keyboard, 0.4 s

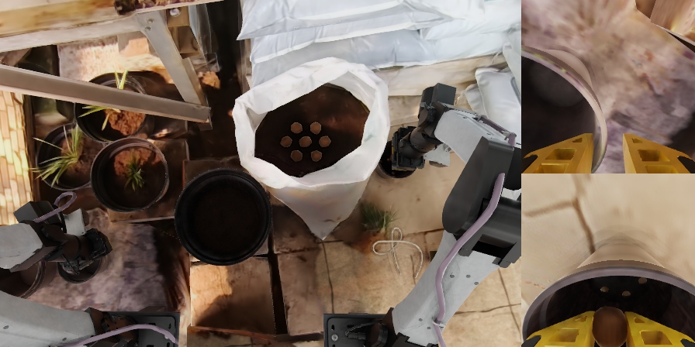R 342 819 228, 0 100 -1, -10 -1 -99, 17. L -404 847 -3, 3 100 -5, 86 0 51, 18. Camera 881, -1 97 22, 100 1 0

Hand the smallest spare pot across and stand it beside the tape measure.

R> x5 L> x1
